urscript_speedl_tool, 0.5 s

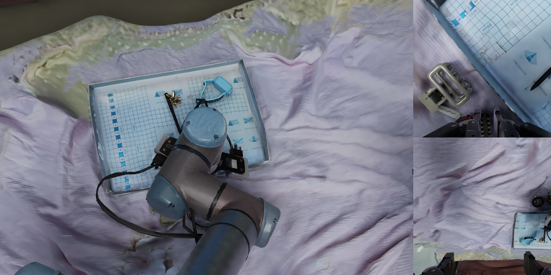R 366 940 333, -12 88 47, -98 -2 -21, 88. L -26 1345 405, -8 99 -9, 46 12 88, 20. Camera 1396, 0 93 37, 100 0 0

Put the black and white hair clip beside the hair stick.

speedl(in_tool([0.000, 0.000, 0.000, 0.00, 0.00, 0.00]), a=5) # right
rq_move(0) # right
speedl(in_tool([0.001, 0.001, 0.006, 0.00, 0.00, 0.00]), a=5) # left
rq_move(202) # left
